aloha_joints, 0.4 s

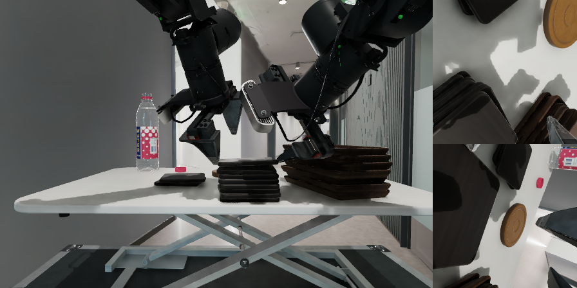R joints 22 98 56 9 -9 -97, 438 -98 103, 69 45 -57, 48 31 82, 88. L joints -38 124 106 -37 -8 -99, 455 -20 91, 50 -24 -83, 75 -37 55, 88. Camera -34 -10 107, 100 1 -4, 1 -100 0
[-0.657, 2.170, 1.852, -0.654, -0.132, -1.725, 1.00, 0.378, 1.717, 0.981, 0.149, -0.150, -1.689, 1.00]

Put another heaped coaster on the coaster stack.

[-0.662, 2.159, 1.806, -0.602, -0.125, -1.721, 1.00, 0.375, 1.732, 0.954, 0.203, -0.164, -1.691, 1.00]
